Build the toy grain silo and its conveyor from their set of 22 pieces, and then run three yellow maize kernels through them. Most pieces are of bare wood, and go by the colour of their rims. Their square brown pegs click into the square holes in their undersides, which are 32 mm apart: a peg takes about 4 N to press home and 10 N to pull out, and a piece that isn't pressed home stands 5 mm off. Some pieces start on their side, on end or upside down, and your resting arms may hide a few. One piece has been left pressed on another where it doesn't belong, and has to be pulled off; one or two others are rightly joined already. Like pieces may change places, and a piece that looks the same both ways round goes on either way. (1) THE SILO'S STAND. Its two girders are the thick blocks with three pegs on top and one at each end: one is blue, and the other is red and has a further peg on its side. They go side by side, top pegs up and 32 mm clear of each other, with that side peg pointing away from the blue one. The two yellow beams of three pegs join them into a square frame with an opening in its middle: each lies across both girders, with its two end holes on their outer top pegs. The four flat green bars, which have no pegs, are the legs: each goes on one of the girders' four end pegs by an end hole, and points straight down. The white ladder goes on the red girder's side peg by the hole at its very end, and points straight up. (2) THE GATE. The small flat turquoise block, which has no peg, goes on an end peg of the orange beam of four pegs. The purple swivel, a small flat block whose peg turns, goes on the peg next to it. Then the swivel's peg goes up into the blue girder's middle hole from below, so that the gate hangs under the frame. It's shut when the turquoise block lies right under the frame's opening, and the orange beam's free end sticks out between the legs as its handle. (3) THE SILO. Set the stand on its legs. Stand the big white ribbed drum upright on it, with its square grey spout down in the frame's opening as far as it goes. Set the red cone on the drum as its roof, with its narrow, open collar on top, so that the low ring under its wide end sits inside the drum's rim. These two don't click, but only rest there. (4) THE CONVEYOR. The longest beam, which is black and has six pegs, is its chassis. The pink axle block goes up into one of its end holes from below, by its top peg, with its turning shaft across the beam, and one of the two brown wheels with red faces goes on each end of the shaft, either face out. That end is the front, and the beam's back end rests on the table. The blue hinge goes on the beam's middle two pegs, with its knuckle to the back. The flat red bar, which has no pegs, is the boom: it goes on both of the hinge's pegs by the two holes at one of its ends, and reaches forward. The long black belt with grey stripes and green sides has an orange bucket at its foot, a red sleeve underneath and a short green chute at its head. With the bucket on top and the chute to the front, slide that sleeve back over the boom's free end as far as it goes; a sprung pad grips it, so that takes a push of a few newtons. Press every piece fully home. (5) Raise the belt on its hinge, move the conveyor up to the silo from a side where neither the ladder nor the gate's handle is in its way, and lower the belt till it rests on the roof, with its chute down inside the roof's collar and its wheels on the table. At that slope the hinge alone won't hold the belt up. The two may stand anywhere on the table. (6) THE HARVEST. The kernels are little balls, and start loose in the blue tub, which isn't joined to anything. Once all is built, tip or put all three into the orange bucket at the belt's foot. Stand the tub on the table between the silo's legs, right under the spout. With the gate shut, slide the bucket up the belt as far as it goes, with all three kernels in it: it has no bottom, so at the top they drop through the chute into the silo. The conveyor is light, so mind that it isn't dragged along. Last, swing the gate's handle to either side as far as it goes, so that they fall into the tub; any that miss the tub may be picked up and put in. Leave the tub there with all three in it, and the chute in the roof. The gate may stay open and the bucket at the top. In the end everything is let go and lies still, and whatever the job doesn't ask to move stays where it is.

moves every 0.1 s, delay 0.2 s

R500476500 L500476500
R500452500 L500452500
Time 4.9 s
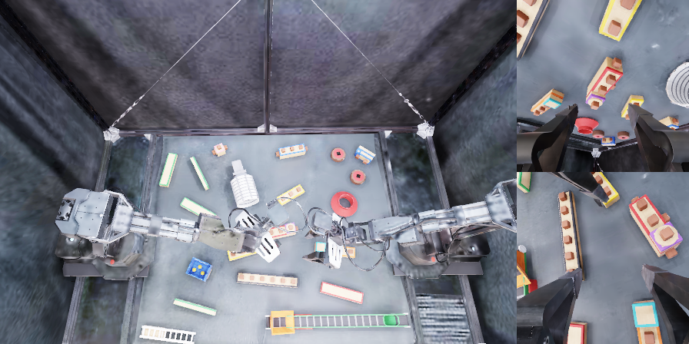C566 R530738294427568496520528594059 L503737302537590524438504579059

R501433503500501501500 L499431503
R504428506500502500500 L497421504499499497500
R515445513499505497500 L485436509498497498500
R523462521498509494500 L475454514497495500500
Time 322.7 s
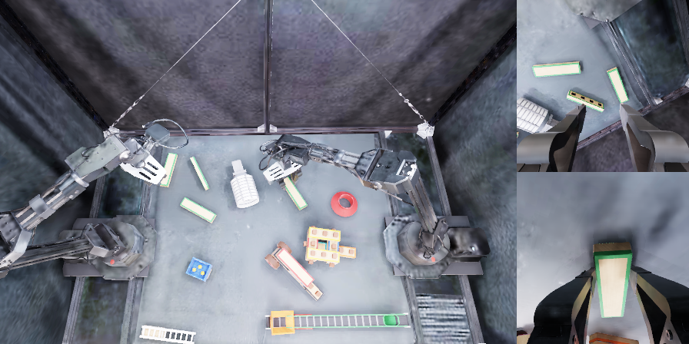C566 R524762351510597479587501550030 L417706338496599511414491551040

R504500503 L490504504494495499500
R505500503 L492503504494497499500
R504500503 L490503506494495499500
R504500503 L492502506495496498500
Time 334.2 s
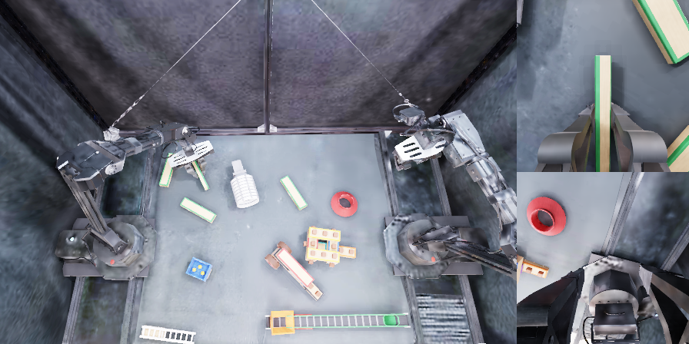C566 R602708345496600501595504532054 L444759360513596475412500453015

R460504501496503514500 L517457501502501496490
R459503501496503514500 L520455501502501495490
R472502500498502510500 L515468501502500496490
R471501500498502510500 L516468501502500495490
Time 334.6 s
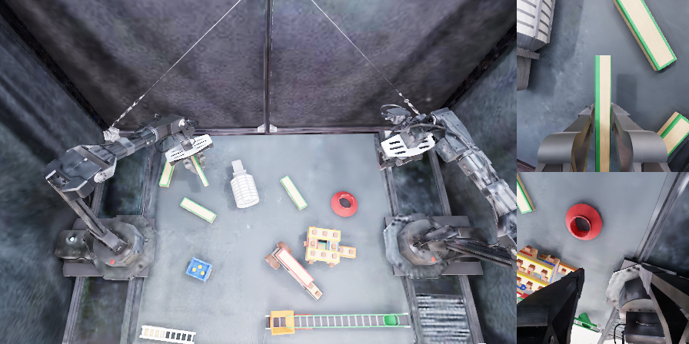C566 R589710345480598495594520528054 L446746360515596475412502453015

R467502500497503511500 L518464500502500495490
R461504500496503513500 L522457500502500494490
R472502499497502509500 L517467500502500495490
R472502499497502510500 L523472499502500494490
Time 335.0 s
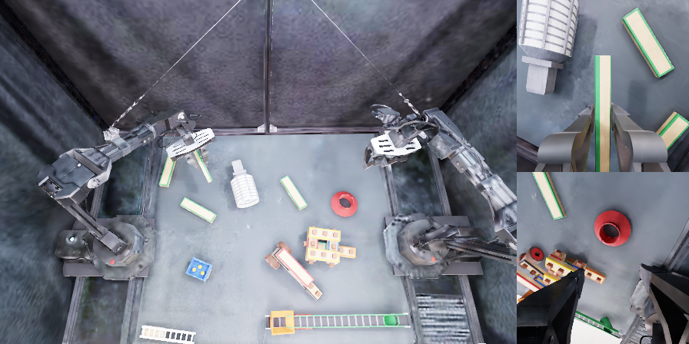C566 R578711346468594493591533524054 L451736359520595476412506453015

R467504499496502511500 L530473498502500492490
R461505498495503513500 L538470496502501490490
R473504496496502509500 L528477497502501492490
R473504496496502509500 L530483497502500492490
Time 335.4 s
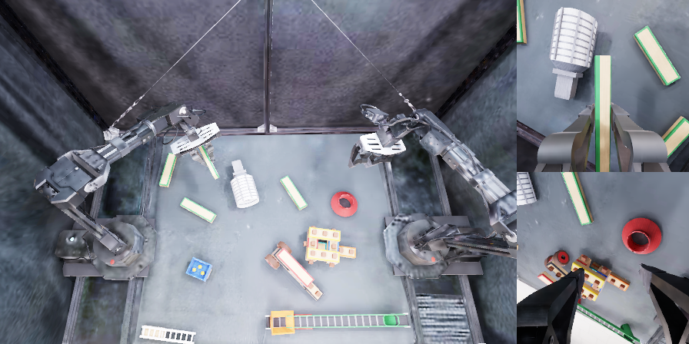C566 R567711346456589490587545520055 L459728358526594477412512453015

R468505497496503511500 L536487496501500490490
R462505497495503513500 L544488496502500488490
R474504497496502509500 L534492497501501491490
R474504497496502510500 L534496497501500491490
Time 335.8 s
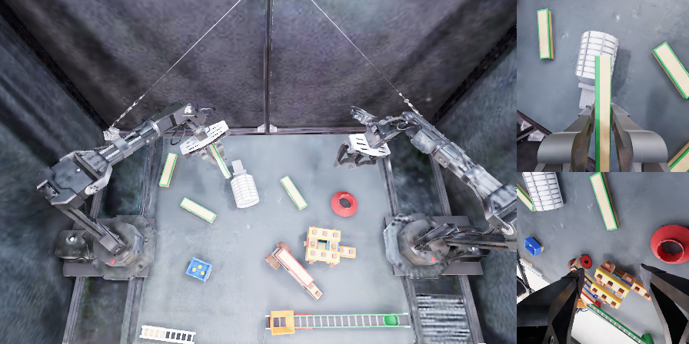C566 R556713346445583488582556515054 L469723356535591477414521454015

R469504497496502511500 L538496497501500490490
R463504497496502513500 L545496495501500489490
R473503496497501510500 L534496495501501492490
R475505496498501508500 L535496496502501491490
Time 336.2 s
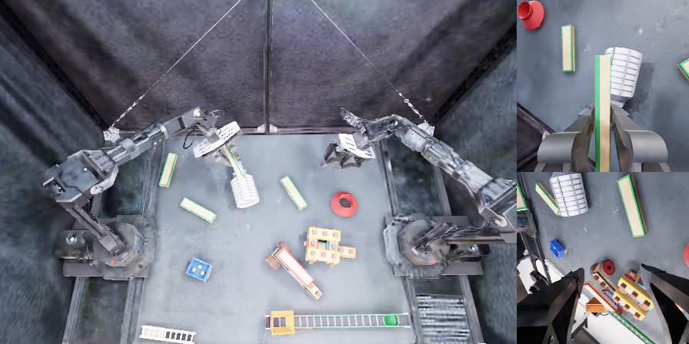C566 R546714346435575486574566508054 L480722355544587478417531454015

R472508495498502508500 L539497496502501490490
R467510494498502508500 L546496495502501488490
R477508494498501506500 L535496495501502491490
R490504495499500503500 L534499496501501491490
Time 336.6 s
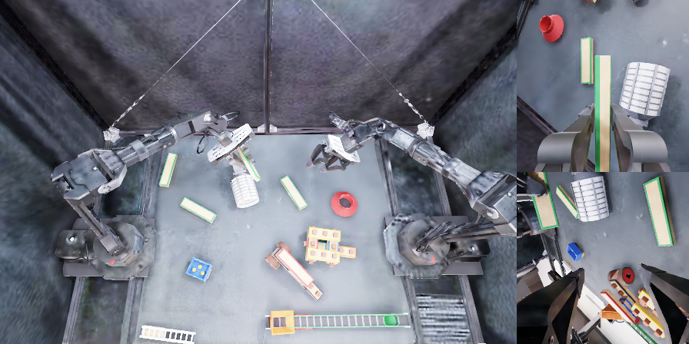C566 R536716346427567486567574504054 L492722353553582479420539454015

R498501497 L538500497501501489490
R500500497 L542501497502501488490
R501500498 L534499496502501491490
R501500497 L529500497501500492490
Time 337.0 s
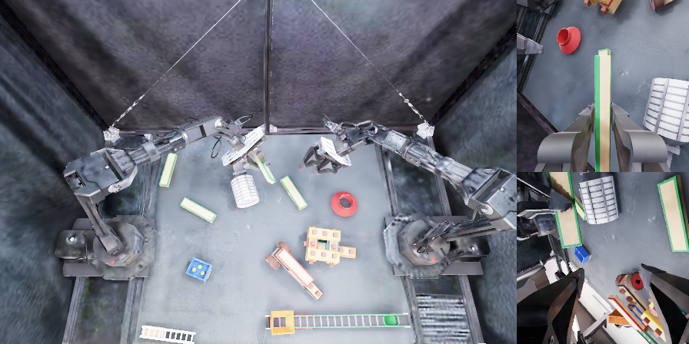C566 R531717345425565485565576503055 L503724351561577479424547455015

R501500497 L526500498501500492490
R500498498 L525500499502500493490
R500497499 L522500498502501494490
R500498499 L519499498502501495490
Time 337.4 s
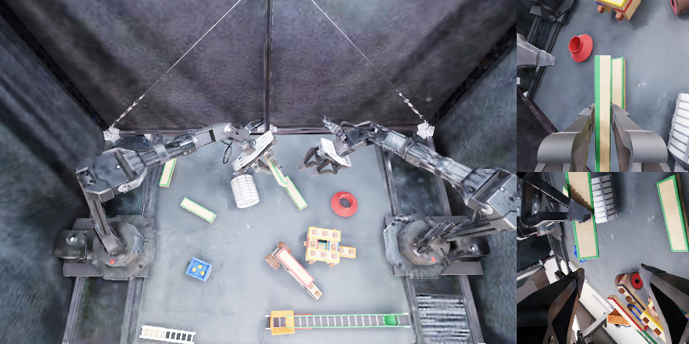C566 R532718345425565485565576503054 L511726350566572479428553455015

L516496499501501495490
L514497500501501496490
L514496499501501496490
L514496500502501496490
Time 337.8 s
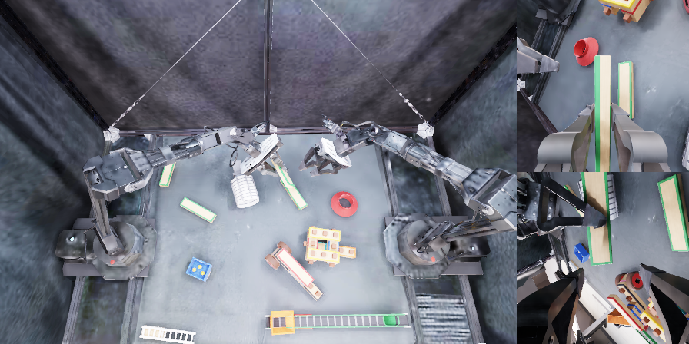C566 R532718345425564485565576503054 L516728349569569479430556456015

L514495499502501495490
L511495500502501496490
L509495500501500497490
L506495501
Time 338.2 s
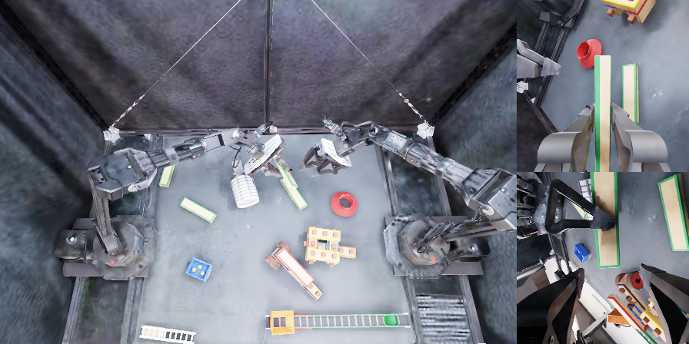C566 R531718345425564485565576503055 L519728348571568479431558456016

L506494501
L505494501
L505494500
L504496500
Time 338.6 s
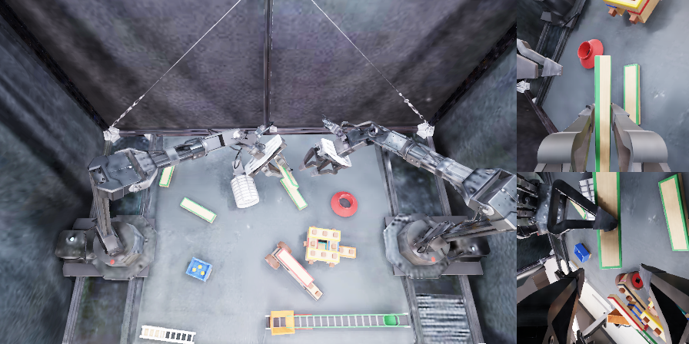C566 R531718345425564485565576503055 L519728349571567480432559456016

L503497500
L501498500
hold
hold
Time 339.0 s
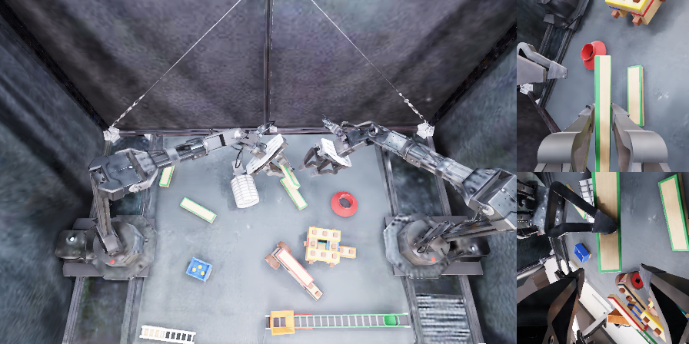C566 R531718345425564485565576503055 L520727348572566480433560457016

hold
R491507499
R484513498500499501500
R485513497
R486513498
R488512499
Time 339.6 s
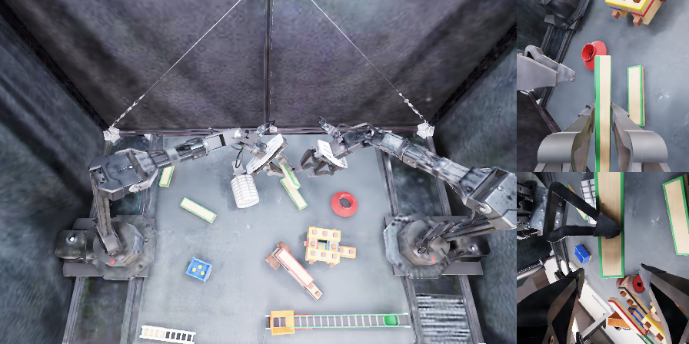C566 R528719344424564485564577504055 L520727348572566480433560457016

R488513498
R491510499
R492508500
R492507500
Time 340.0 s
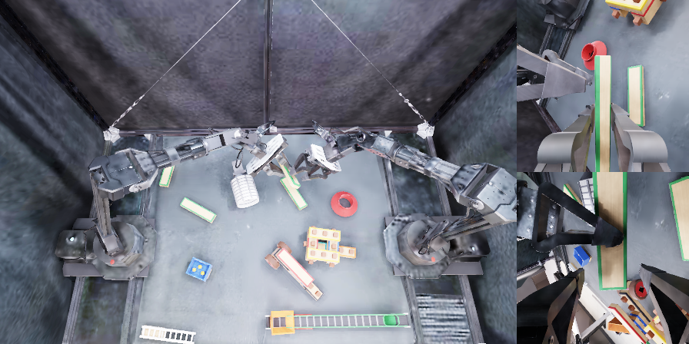C566 R525723343424564485564577504055 L520727348572566480433560457016

R492507499
R492506500
R493505500
R495503501
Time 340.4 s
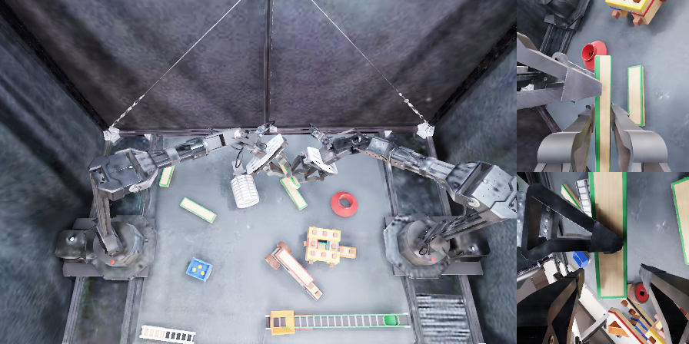C566 R523725342424564485564577504055 L520727348572566480433560457016

R498501501
R498501501
hold
hold
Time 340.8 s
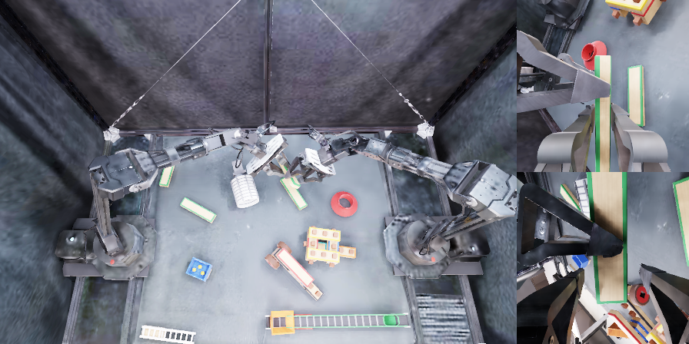C566 R522726342425564485564577504055 L520727348572566480433560457016

hold
hold
hold
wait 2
R500499500500500500460
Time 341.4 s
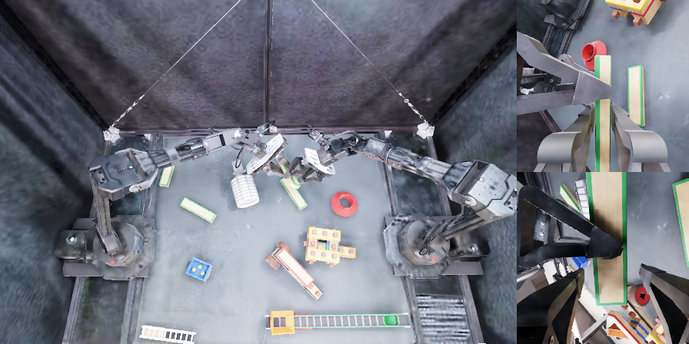C566 R521727342425564485564577503055 L520727348572566480433560457016

R500499500500500500460
R500500500500500500460
R500500500500500500470
R501500500500499500470
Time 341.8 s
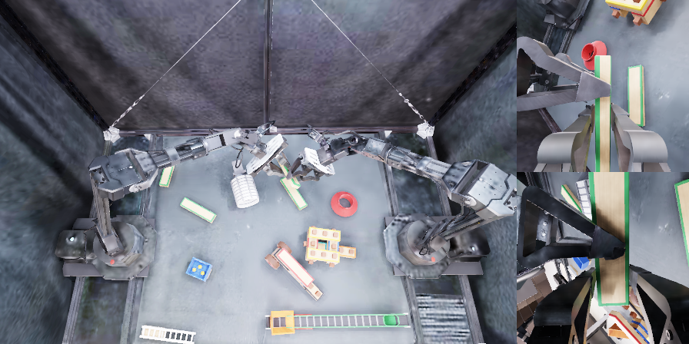C566 R521726342424564485564577503031 L520727348572566480433560457016

R501500501500500500470
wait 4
L500500499500500500526
L501499499500501500526
L500500500500500500520
hold
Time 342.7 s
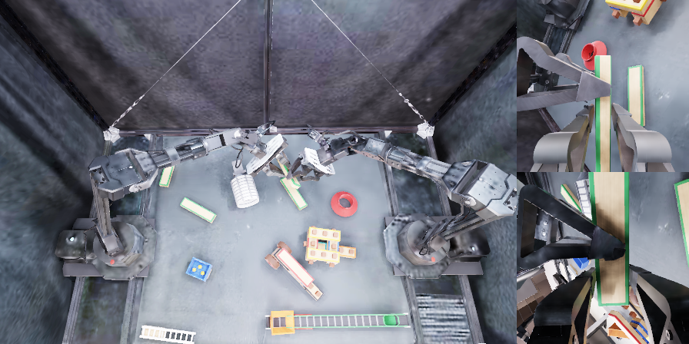C566 R521726342424564484564577504030 L520727348572566480433560457028

L499502500
L497503499500500501500
L488493501
L478484504
